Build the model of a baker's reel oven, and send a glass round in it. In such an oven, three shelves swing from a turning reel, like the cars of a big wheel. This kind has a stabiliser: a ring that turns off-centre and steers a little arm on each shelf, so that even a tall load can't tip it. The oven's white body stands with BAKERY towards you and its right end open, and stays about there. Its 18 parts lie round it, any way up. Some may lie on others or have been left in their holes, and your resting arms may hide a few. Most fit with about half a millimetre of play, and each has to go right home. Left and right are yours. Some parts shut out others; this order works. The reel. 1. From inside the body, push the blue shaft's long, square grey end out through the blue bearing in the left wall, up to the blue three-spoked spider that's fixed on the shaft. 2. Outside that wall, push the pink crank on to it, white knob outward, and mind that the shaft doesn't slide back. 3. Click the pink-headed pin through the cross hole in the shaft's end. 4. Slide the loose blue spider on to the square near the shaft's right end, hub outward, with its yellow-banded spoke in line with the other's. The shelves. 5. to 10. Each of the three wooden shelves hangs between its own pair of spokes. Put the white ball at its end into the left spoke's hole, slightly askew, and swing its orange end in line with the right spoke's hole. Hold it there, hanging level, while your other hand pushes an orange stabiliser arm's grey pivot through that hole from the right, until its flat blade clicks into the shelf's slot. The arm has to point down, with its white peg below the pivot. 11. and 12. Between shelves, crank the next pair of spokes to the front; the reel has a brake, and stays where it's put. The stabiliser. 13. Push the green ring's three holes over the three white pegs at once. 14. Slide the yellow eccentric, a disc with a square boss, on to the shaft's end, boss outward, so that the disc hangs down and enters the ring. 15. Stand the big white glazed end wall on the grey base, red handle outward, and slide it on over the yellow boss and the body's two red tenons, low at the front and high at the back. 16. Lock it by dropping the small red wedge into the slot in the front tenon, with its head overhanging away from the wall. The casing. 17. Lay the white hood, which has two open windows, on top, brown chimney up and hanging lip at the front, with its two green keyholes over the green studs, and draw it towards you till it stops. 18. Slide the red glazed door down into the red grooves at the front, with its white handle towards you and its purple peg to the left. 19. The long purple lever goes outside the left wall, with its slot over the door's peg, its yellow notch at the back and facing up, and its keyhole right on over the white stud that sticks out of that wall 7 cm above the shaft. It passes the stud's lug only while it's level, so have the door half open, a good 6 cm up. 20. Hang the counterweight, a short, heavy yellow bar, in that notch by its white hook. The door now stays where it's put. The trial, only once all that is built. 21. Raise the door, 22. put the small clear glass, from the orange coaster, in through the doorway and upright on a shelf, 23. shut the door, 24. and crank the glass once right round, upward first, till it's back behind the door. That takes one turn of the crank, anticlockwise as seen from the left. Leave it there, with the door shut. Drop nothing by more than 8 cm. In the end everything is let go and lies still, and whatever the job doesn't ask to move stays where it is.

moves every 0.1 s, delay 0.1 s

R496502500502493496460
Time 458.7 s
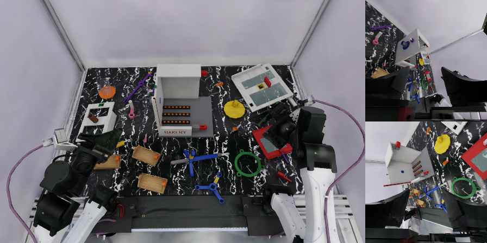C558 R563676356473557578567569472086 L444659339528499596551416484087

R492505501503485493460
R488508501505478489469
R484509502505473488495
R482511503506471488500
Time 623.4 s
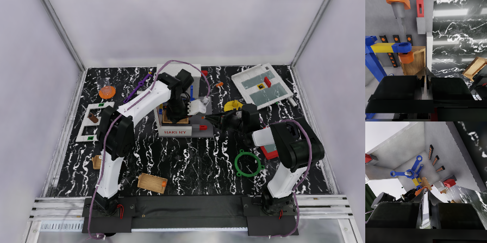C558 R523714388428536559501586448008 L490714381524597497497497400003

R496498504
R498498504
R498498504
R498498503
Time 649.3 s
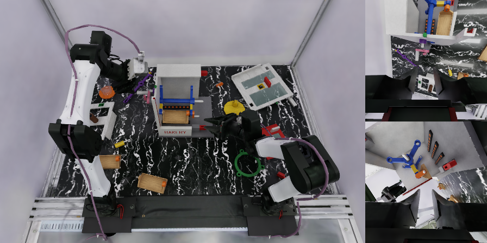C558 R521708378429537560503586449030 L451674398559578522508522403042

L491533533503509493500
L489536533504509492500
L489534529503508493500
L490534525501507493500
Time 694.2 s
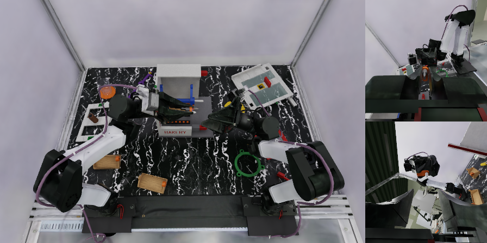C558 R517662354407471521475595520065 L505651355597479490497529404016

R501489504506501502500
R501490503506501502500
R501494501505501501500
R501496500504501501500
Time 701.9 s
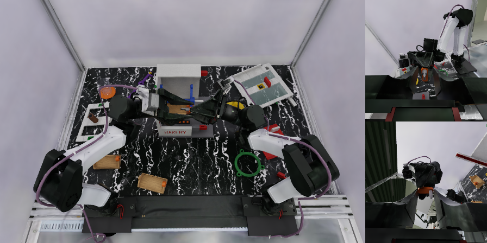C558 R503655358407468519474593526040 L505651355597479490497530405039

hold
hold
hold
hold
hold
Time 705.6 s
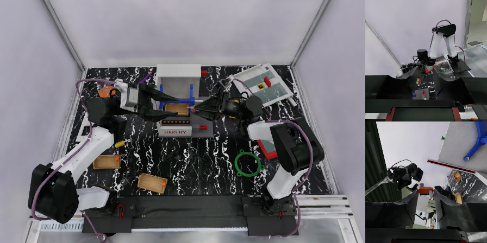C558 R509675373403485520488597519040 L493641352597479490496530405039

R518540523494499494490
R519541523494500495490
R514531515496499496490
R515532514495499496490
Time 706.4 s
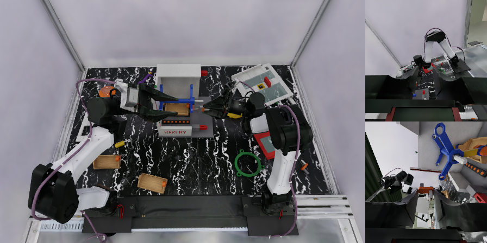C558 R519694387403495525496600507040 L493641352597479490496530405039

R512523505496498498490
R512523505496498499490
R512523505496499499490
R511521503496499499490
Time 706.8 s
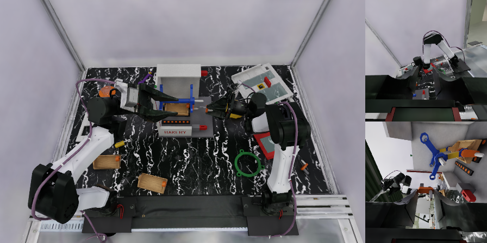C558 R523699390404497526498600503040 L493641352597479490496530405039

R509517501497499499490
R507515501
R507515502
R507516502497499499490
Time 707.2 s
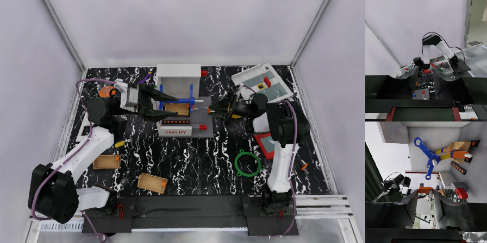C558 R525702391404498527499600501040 L493641352597479490496530405039

R508516501497499499490
R506513500
R504512499497498500490
R503511499497498500490
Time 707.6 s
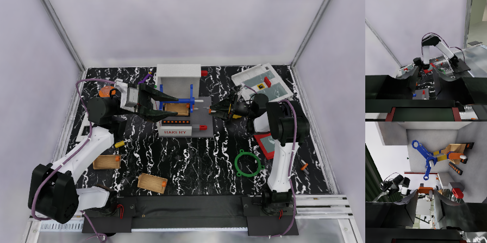C558 R526704392404499528499600501040 L493641352597479490496530405039

R503511498497498500490
R503509498497498500490
R502508498
R502507498
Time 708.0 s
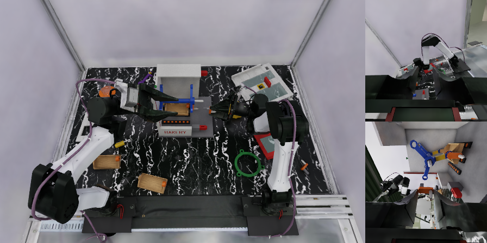C558 R527705392404499527499600500040 L493641352597479490496530405039

R501504499
R501501499
hold
hold
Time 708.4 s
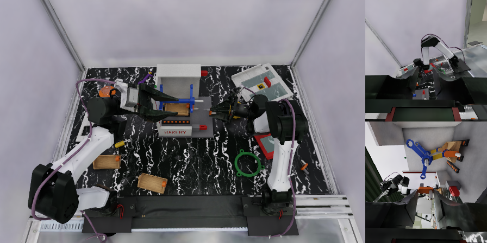C558 R527707391403500526499600498040 L493641352597479490496530405039

hold
hold
L505511508494495502473
L510522516488490504473
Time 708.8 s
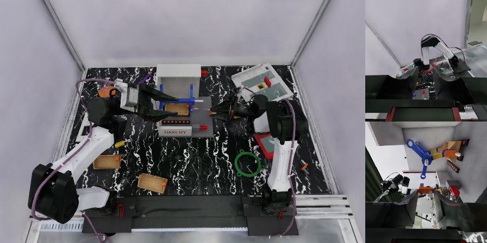C558 R527707391403500526499600498040 L493641353597479490497530405036

L514533523482486506480
L516540525478484508500
L517550519478485512500
L517558513479487515500
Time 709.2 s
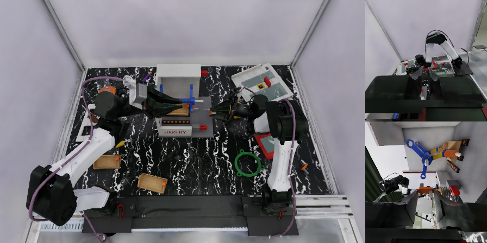C558 R527707391403500526499600498040 L497647358598481504507517402013

L512550505484491514500
L509551497487493516500
L507553490489495517500
L506550486491497517500
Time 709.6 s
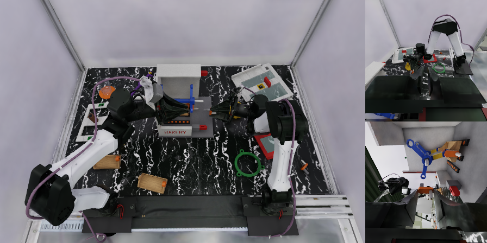C558 R527707391403500526499600498040 L501659361598495516517502401013

L504552480492499518500
L500554479492499520500
L499549478494500518500
L496550474494502519500
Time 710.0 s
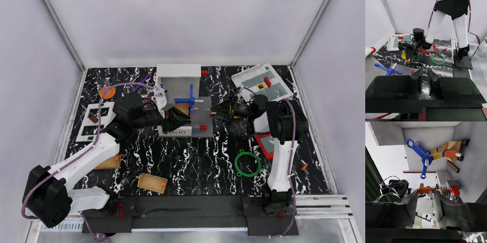C558 R527707391403500526499600498040 L504671358597512520521496402013

L493551472495503520500
L492545474496503518500
L490545471497504519500
L487545469497505520500
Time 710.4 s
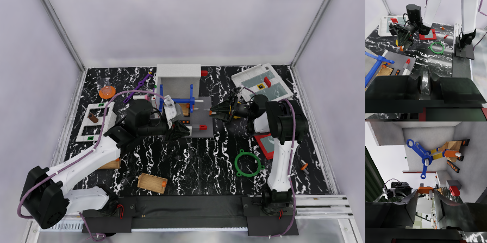C558 R527707391403500526499600498040 L503683353593530520523495403013

L487540472498506518500
L483541470498507519500
L480542469498508520500
L482536471498508517500
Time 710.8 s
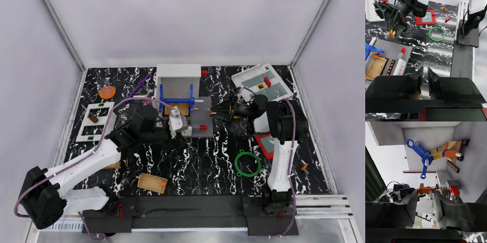C558 R527707391403500526499600498040 L500693347586547518521497402013

L479535468498509518500
L476536467498509520500
L479530470498509516500
L475531468498510518500
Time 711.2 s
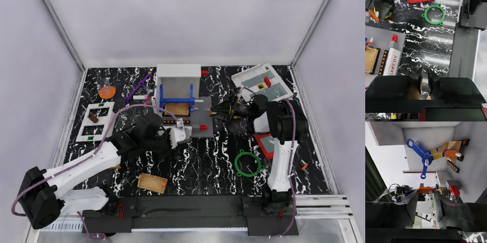C558 R527707391403500526499600498040 L495701340577562513517500401013

L470532468498511520500
L475527472498510516500
L471527470498511517500
L467527469498512519500
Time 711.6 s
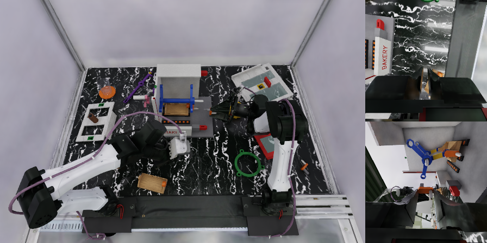C558 R527707391403500526499600498040 L488708334566574509511502401013

L463527467499514521500
L461526465498515522500
L461524467498515521500
L461522469498515520500
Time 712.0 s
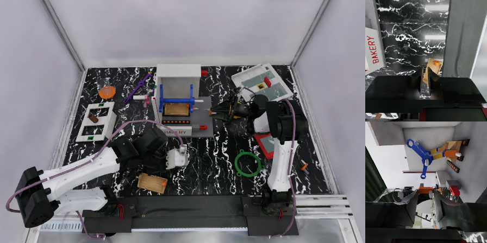C558 R527707391403500526499600498040 L480713328552585504500505400013

L470517476497512514500
L472514478497511513500
L475512480497510511500
L476512479497510511500
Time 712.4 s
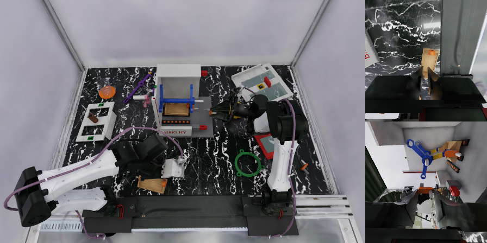C558 R527707391403500526499600498040 L473716323539592501491505401013

L479510481496509509500
L480510482496508508500
L482509483496508507500
L483509483496508507500
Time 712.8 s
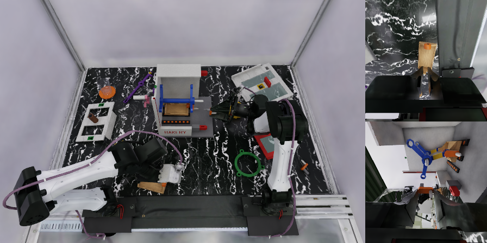C558 R527707391403500526499600498040 L468717321532595500485505401013

L483509483496508507500
L483509484495507507500
L483509484495507507500
L486508485495506505500
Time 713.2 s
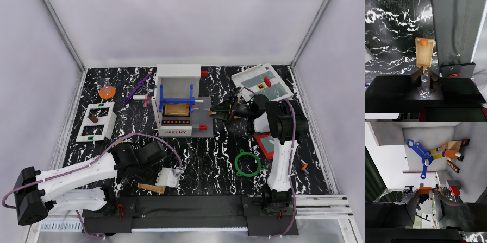C558 R527707391403500526499600498040 L466717320527596499480505402013

L489508486495505504500
L491507487495504503500
L492507488495504503500
L493507488495503502500
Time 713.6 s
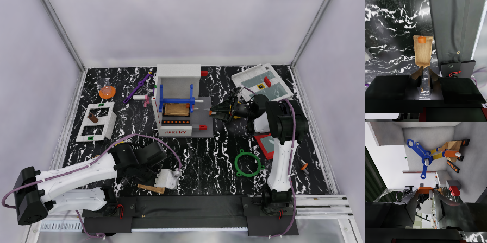C558 R527707391403500526499600498040 L464717319525597498478504402013

L493507487495503502500
L494506488495503501500
L497503491496502500500
L500501494497501499500
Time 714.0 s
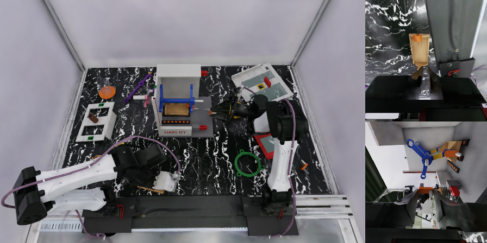C558 R527707391403500526499600498040 L462719317523597496476502403013

L501500496
L501500498
hold
hold
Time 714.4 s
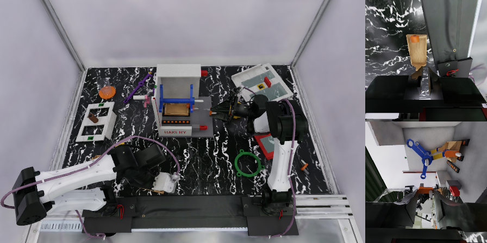C558 R527707391403500526499600498040 L462719316524597494475500403013

hold
hold
L508513502501500498500
L513524504501500496500
L517528505502500494500
